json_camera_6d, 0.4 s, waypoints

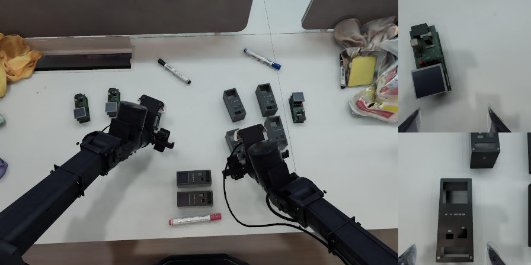R 126 57 706, -19 -28 94, 96 -27 11, 57. L -131 -8 741, 19 -19 96, 92 38 -11, 55. Camera 756, 1 -38 -93
{"right": {"position": [0.126, 0.057, 0.706], "rotation": [-0.224, -0.919, -0.324, 0.956, -0.272, 0.110], "gripper": 0.057}, "left": {"position": [-0.131, -0.008, 0.741], "rotation": [0.344, -0.907, -0.244, 0.919, 0.379, -0.112], "gripper": 0.055}}

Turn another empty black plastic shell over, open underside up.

{"right": {"position": [0.126, 0.057, 0.706], "rotation": [-0.224, -0.919, -0.324, 0.956, -0.272, 0.110], "gripper": 0.057}, "left": {"position": [-0.147, -0.042, 0.745], "rotation": [0.120, -0.941, -0.318, 0.988, 0.146, -0.059], "gripper": 0.056}}
